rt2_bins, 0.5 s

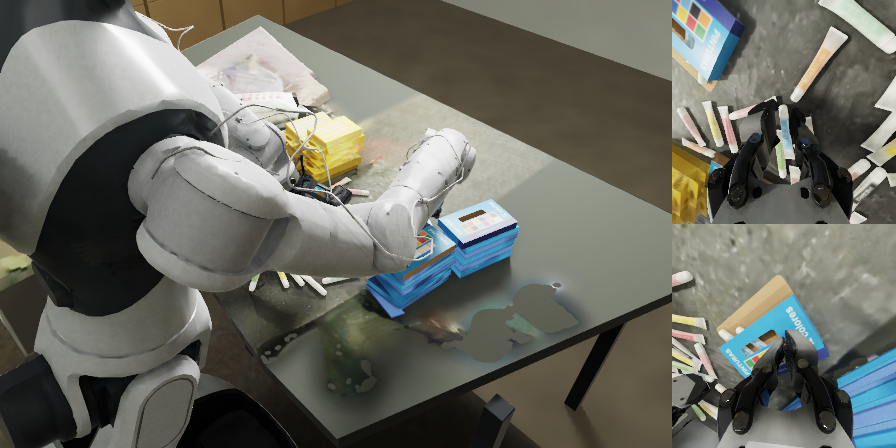R 565 -64 28, 18 34 -92, 45 -86 -23, 0. L 379 36 25, 34 -38 -86, -94 -24 -26, 12. Camera -187 -634 844, 50 55 -67, 74 -67 0

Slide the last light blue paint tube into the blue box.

0 128 128 128 128 128 128 255 128 127 123 128 128 128 230
